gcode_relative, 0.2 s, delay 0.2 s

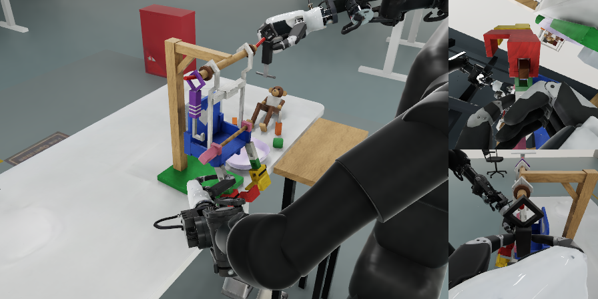R 437 -148 342, 3 94 -35, 100 -4 0, 20, tips -3 110 202, -6 153 207, -16 119 142, -33 122 143, -50 129 144. L 412 84 107, 4 -99 15, 92 -2 -39, 20, tips 40 111 198, 44 155 201, 41 120 137, 59 123 134, 77 131 132. Camera -9 727 686, 46 -70 -55, -83 -55 1

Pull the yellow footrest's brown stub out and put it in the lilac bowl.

T1 G91 G1 X0.4 Y14.9 Z-3.4 A0.0 B0.0 C0.0 S0.0
T2 G91 G1 X0.0 Y0.0 Z0.0 A0.0 B0.0 C0.0 S0.0
